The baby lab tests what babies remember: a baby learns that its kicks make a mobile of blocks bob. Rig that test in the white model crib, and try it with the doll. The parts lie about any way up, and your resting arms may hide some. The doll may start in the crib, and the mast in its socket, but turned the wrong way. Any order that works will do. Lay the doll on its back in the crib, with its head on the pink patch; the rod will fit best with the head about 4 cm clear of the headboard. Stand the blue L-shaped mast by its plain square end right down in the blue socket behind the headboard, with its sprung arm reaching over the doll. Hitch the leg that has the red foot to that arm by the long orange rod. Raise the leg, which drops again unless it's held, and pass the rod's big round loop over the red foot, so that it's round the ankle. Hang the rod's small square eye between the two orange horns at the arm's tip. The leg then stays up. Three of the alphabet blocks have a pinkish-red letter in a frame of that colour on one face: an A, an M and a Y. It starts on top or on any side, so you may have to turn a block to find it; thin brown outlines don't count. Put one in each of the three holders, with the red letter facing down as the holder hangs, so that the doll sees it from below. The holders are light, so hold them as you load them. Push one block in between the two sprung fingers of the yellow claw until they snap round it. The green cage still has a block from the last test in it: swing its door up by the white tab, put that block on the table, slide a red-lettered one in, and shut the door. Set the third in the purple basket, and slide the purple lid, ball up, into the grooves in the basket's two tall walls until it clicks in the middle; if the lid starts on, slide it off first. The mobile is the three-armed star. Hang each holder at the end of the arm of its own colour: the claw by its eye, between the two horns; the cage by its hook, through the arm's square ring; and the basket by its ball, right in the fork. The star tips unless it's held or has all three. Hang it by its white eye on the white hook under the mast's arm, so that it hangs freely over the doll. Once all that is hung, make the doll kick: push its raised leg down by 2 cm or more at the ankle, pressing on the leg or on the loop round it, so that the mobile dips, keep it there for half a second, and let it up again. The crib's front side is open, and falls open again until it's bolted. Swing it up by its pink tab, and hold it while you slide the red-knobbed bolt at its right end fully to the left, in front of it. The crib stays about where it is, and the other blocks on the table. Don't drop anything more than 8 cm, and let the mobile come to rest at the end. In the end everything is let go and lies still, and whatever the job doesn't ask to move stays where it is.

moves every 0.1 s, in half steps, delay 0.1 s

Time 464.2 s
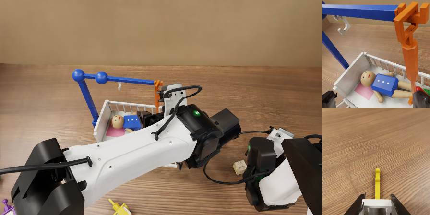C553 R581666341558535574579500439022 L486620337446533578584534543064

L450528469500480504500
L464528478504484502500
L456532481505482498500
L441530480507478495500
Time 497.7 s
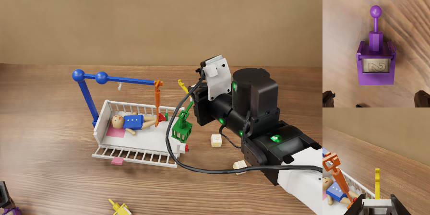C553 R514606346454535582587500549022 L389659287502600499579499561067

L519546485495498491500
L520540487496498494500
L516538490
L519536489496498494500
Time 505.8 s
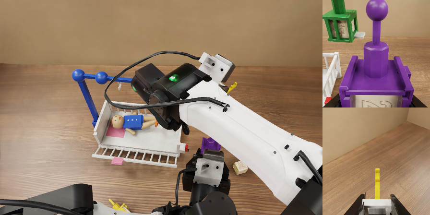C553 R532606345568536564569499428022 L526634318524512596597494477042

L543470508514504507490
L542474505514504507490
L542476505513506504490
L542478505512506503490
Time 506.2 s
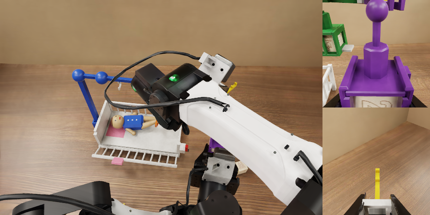C553 R532606345568536564569499428022 L531631319525504597597498475042

L534478508509506504490
L529476510508506502490
L527476509507506499490
L524480514505504498490
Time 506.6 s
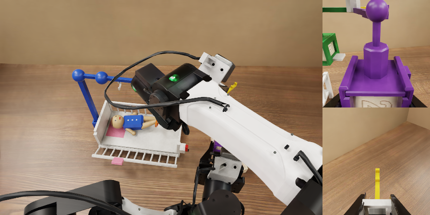C553 R532606345568536564569499428022 L532630320526502597597500474042

L520484519504504500490
L517482519504504497490
L517482515504504497490
L521484508503506495490
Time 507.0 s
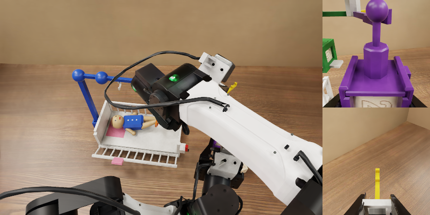C553 R532606345568536564569499428022 L532630322526502597597502474042

L522484504503506495490
L521484503503504495490
L521484503
L519486502
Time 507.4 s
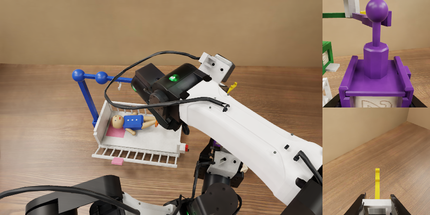C553 R532606345568536564569499428022 L533629323527501596596501473042

L514488503
L509494500
L504496500
hold
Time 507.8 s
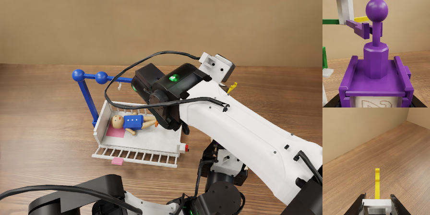C553 R532606345568536564569499428022 L535628323528500596596500472042

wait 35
L502500505496502500490
L504500511494502499490
L503498508495502497490
L499490506497502492490
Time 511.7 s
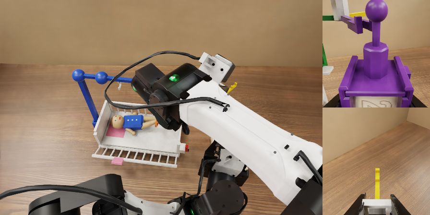C553 R532606345568536564569499428022 L536629324528502596596502472042

L498490504499502493490
L496490505
L496492505
L496492505
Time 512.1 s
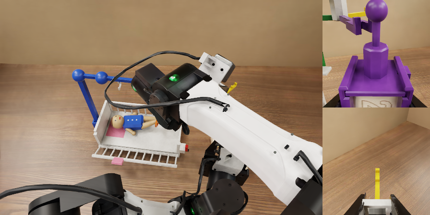C553 R532606345568536564569499428022 L536629324529502596596501471042

L496492503
L497492501
L498492499
L496492498
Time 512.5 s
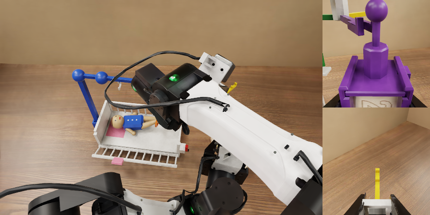C553 R532606345568536564569499428022 L536629324529502596596499471042

L496494500
L496496500
hold
L498504499
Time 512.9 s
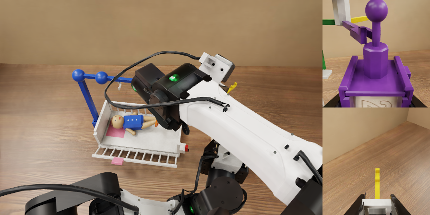C553 R532606345568536564569499428022 L535628324529502596596498471042

L498504499
hold
L498504499
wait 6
L498502504
L497502505
L495502506499500502490
L495502506
L497502505
L502500505
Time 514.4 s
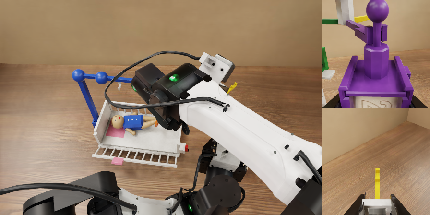C553 R532606345568536564569499428022 L534628325529502596596499471042

L501502507
L501502507
L501500507
L502500505
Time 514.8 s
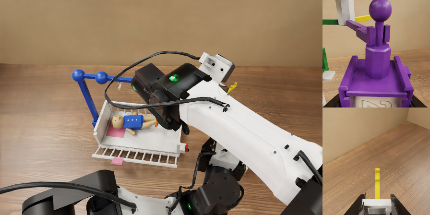C553 R532606345568536564569499428022 L534628326529502596596499471042

L500500504
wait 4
L502500505
L501500507
L501500512
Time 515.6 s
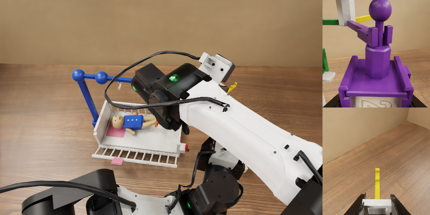C553 R532606345568536564569499428022 L534628327529502596596499471042

L500500513
L503506508
L505512503499500502490
L506512501
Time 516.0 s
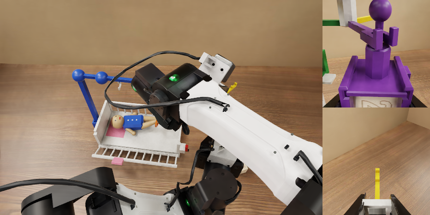C553 R532606345567536564569499428022 L534628328530503595595499470042

L506516501
L506520501
L506518501
L506518501
L506518501
L506518501
L506518501
L506516501
L504512500
hold
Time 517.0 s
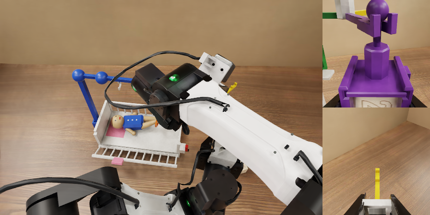C553 R532606345567536564569499428022 L534630328530503595595500470042

hold
hold
hold
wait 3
L502498501501500498520
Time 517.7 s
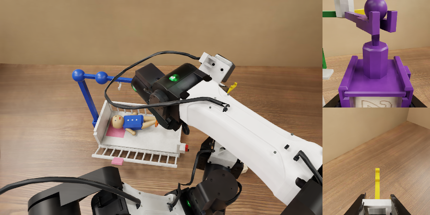C553 R532606345567536564569499428022 L534630328530503595595500470042

L502498501501500498520
L502498501501500498514
L500494500
L500494500
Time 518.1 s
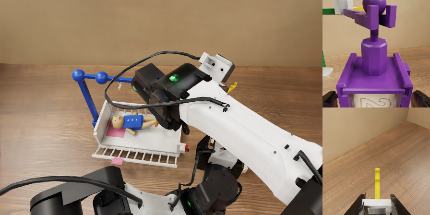C553 R532606345567536564569499428022 L535631328530503595596500470061

L500496500
hold
hold
L495498491
L492500480499502502500
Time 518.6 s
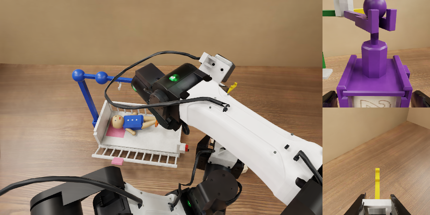C553 R532606345567536564569499428022 L535630328530503595596499470061

L488500474
L485500466
L481500471
L476496475
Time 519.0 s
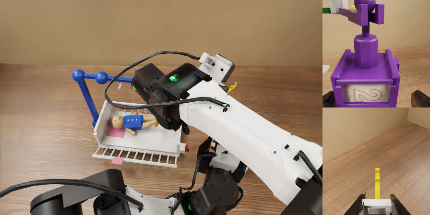C553 R532606345567536564569499428022 L536631325532503595595500468061

L476494477
L476492477
L478492476501496498500
L478492476
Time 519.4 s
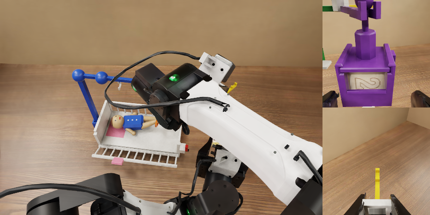C553 R532606345567536564569499428022 L535631322531503595595500469061

L477494478
L477496484
L478494490
L479494492
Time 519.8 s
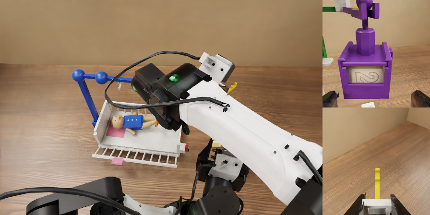C553 R532606345567536564569499428022 L534631321530503595595500470061

L482494491
L482494491
L487494494
L491498496
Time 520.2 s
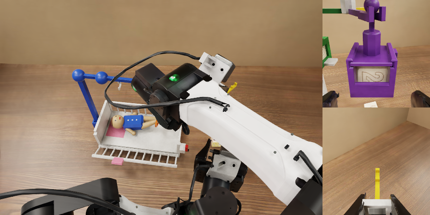C553 R532606345567536564569499428022 L533630320530502595595499470061

L496502498
hold
hold
hold
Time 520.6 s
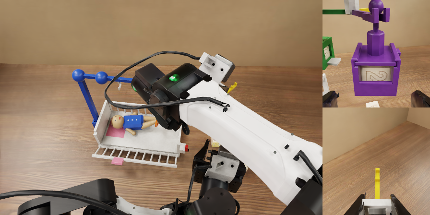C553 R532606345567536564569499428022 L532630320530503596596500470061

L478496494495502497500
L458494491491502496500
L442492483480504490500
L439498479473506487500
L440510477464506483500
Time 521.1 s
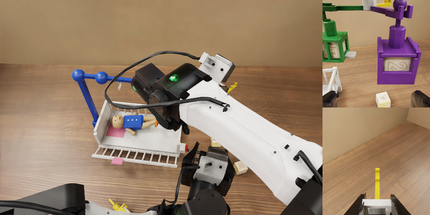C553 R532606345567536564569499428022 L520630316529514595596499470061

L447520476457504479500
L453532477451500476500
L454536480450496476500
L453538482450492476500
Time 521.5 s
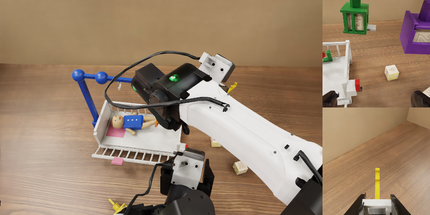C553 R532606345567536564569499428022 L511634311530533589595492471061

L455538483449488477500
L458536482449484477500
L462532482449482477500
L468520482450478474500
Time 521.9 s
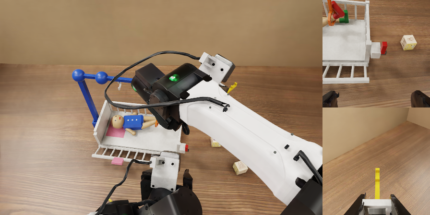C553 R532606345567536564569499428022 L499643307523556580597486482061

L474510485452476475500
L477508487454474475500
L476510486456472476500
L477510484457470479500
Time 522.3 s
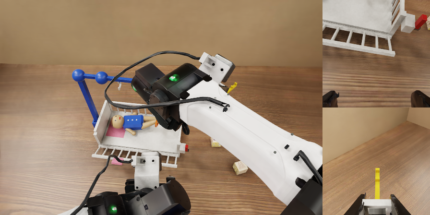C553 R532606345567536564569499428022 L489648303515575565598479502061

L477510484456470481500
L478506485459468480500
L480506486462470482500
L483504485463470484500
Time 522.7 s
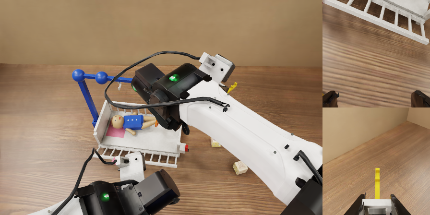C553 R532606345567536564569499428022 L482652300509585551595478521061

L482504487465470485500
L484504488467470486500
L484504488468470489500
L486504489469470490500
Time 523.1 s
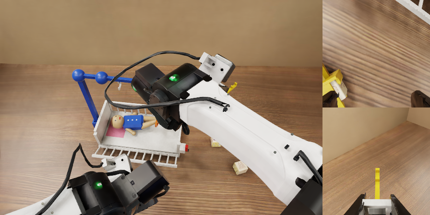C553 R532606345567536564569499428022 L475655296503594535589481541061

L489504490469470490500
L489504490471472490500
L489506490472474493500
L489506490472474493500
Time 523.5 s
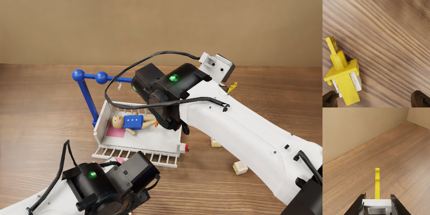C553 R532606345567536564569499428022 L471656294502597524583485554061

L488506492471474495500
L497502496480480495500
L501500498482482496500
L499498497482482496500
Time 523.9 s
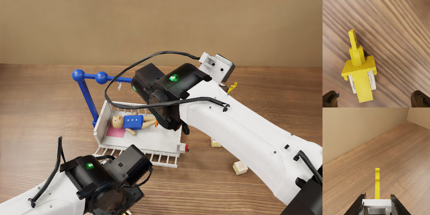C553 R532606345567536564569499428022 L468658292500599514577491564061

L495500497481482498500
L502498501487486496500
L502496501487486496500
L498496499484484497500
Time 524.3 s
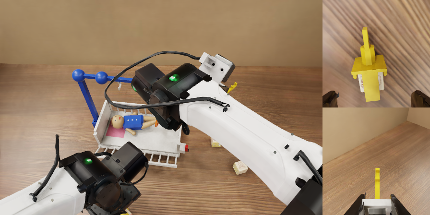C553 R532606345567536564569499428022 L466659291500600508572495569061

L496498498484482497500
L500498500487486496500
L505496503491490496500
L507496503492494498500
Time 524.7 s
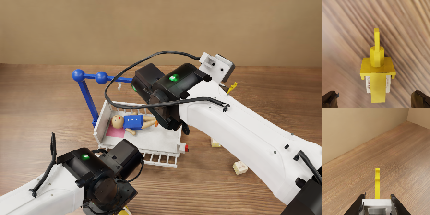C553 R532606345567536564569499428022 L465659290500600503568498574061

L507496503492494498500
L506494505494496499500
L506494505495496497500
L506494505
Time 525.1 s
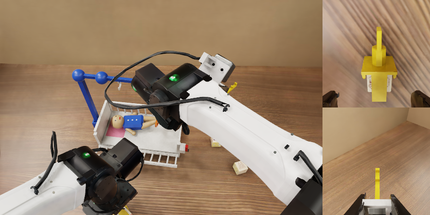C553 R532606345567536564569499428022 L465659290500600502567499574061

L503498504
L504498502
hold
hold
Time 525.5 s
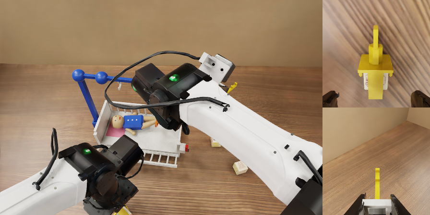C553 R532606345567536564569499428022 L465658291501600500566499575061

hold
hold
L495520491496500503500
L491538482494502508500
L489552481494502508500
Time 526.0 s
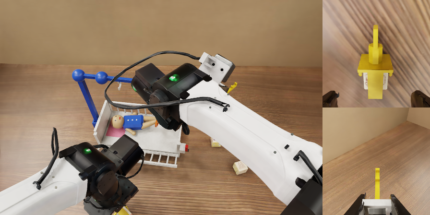C553 R532606345567536564569499428022 L466659291500600500566500575061

L487560480495500506500
L489546481496502505500
L491542482496502505500
L492540485
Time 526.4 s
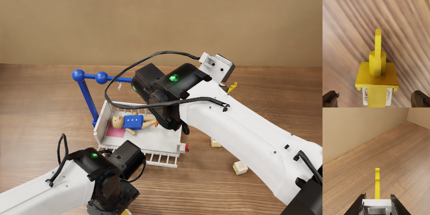C553 R532606345567536564569499428022 L465665291500600499565501576061

L491538482
L491534482
L492532485498502504500
L490532484
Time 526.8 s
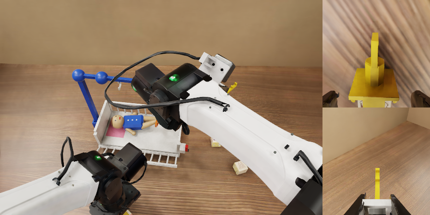C553 R532606345567536564569499428022 L466669291500600499565501576061

L490532484498502504500
L492532489499502502500
L492530489
L489524486
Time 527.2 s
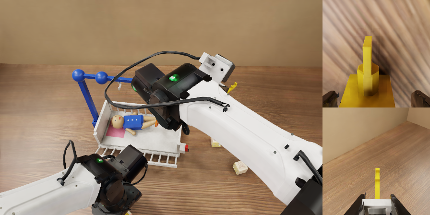C553 R532606345567536564569499428022 L467671292501600501565499576061

L488520483
L488518483
L487516485
L488516483
L488516483
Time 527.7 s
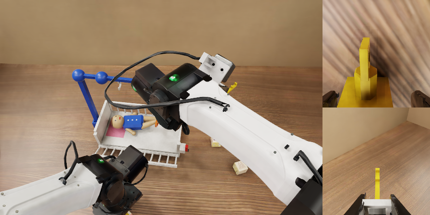C553 R532606345567536564569499428022 L466672291501600500565499576061

L490512488
L495508493
L497504496
hold
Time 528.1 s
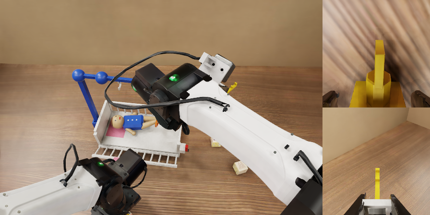C553 R532606345567536564569499428022 L465674290500600499565501576061

hold
hold
L500500500502500501466
L499500502502500501466
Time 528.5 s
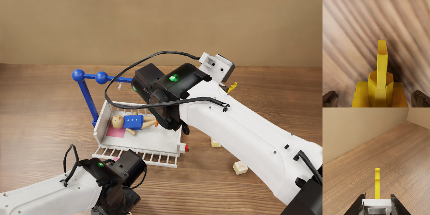C553 R532606345567536564569499428022 L465674290499600499565501576045

L499500502502500501483
L499500502502500501489
L499500502502500501489
L499500502502500501489
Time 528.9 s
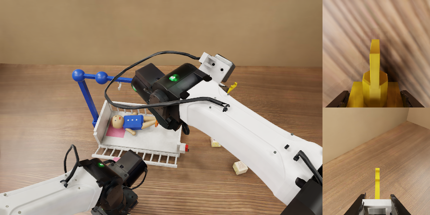C553 R532606345567536564569499428022 L465674290499600499566501575039

R499498488500496500490 L508474511508502497490
R497498479499492497490 L518448522512504493490
R496496471499484497490 L518438522519510494490
R490480466500478500490 L517434524524516496490
R487470463498474499490 L515438529531524500490
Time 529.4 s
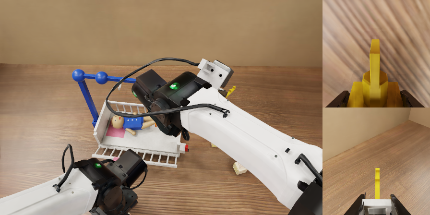C553 R531607342563535569574500432022 L466668290500600506570496571039

R483474465496472498490 L516442536537530502490
R478486467495472497490 L518442545540534504490
R475492468491470496490 L517440548543534503490
R475492468491470496490 L516440550543534503490
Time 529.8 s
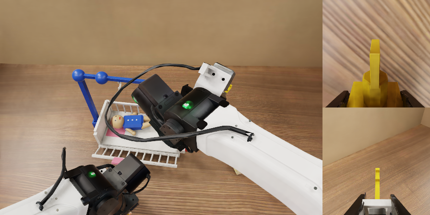C553 R528605339556534576580501440022 L467664292499598520580489559039

R475492468492468498490 L518438551546536502490
R475490468494468499490 L516442545544536506490
R473492469492468498490 L513444542543536508490
R472494471493468497490 L508450539542536509490
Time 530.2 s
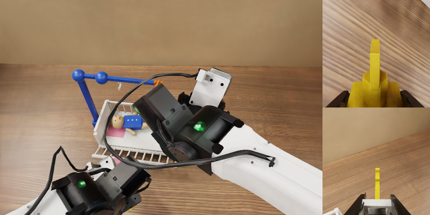C553 R525603335546534582587501451022 L471656299506591541589477540039

R470496470493466497490 L503454535541536511490
R472496471493466497490 L499458533540536513490
R470494470494466499490 L499458533540536513490
R470494470494466499490 L502458532540536515490
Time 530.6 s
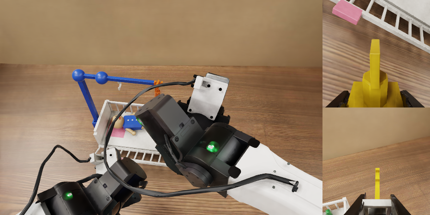C553 R521601331533533588594500465022 L473649305515579560595471515039

R468494469494466499490 L501458530540536515490
R466494470494464499490 L503458530539536517490
R466494470496464500490 L500460531537536516490
R466496470496464500490 L502460532537536516490
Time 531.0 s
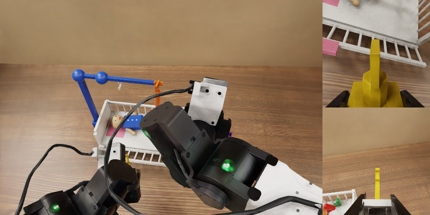C553 R518600327523534591597500476022 L475643310523567571596473495039

R464496469496464500490 L507462528537538516490
R464496469496464500490 L513462524537542516490
R462496468496464500490 L515464523534542517490
R462496468497462501490 L518464522534544517490
